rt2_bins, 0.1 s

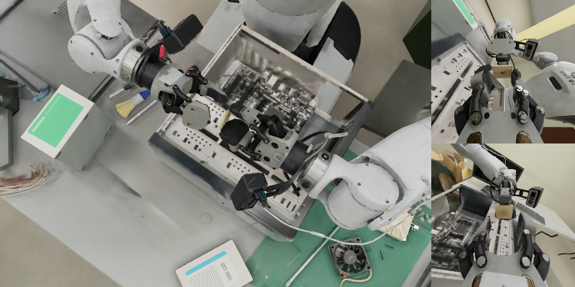R 353 44 276, 1 100 0, 91 -1 41, 57. L 355 79 277, -6 -100 -3, -43 0 90, 38. Camera 539 153 862, -22 -13 -97, -50 86 0

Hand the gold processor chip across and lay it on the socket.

0 128 130 128 128 128 128 135 128 128 128 128 128 128 187
